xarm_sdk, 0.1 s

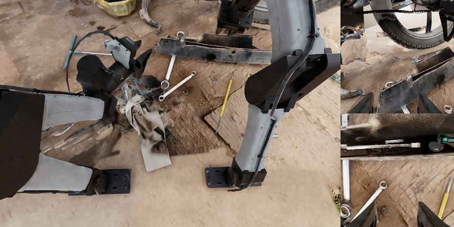R 494 -210 218, 30 6 -95, -18 -98 -12, 40. L 412 71 230, 77 -64 5, -63 -76 -16, 42. Camera 55 1 598, 33 -3 -94, -3 -100 2
right.set_servo_cartesian([493.9, -210.0, 217.8, -173.0, -16.3, -12.7])
right.set_gripper_position(349)
left.set_servo_cartesian([412.4, 71.0, 229.8, -71.7, -80.3, -148.0])
left.set_gripper_position(367)

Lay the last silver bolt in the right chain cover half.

right.set_servo_cartesian([486.3, -206.7, 243.7, -174.7, -19.7, -7.7])
right.set_gripper_position(357)
left.set_servo_cartesian([412.5, 71.0, 229.8, -71.7, -80.3, -148.0])
left.set_gripper_position(368)
